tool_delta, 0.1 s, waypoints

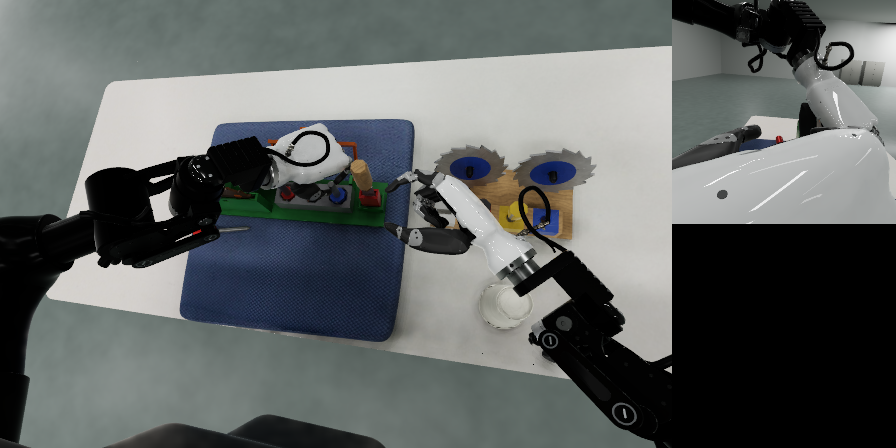R -33 499 151, -99 -11 8, 9 -7 99, 40, tips -36 116 223, -29 171 204, -40 120 159, -60 125 150, -80 130 142. L -130 604 225, 17 96 -20, 74 1 67, 11, tips 36 131 220, 33 159 207, 41 123 159, 61 128 151, 82 135 145. Camera 745, -20 95 25, 98 20 0

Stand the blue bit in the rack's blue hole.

R489500487500507513504t500502500i500499500 L493500476499501500489t500500500i500500500
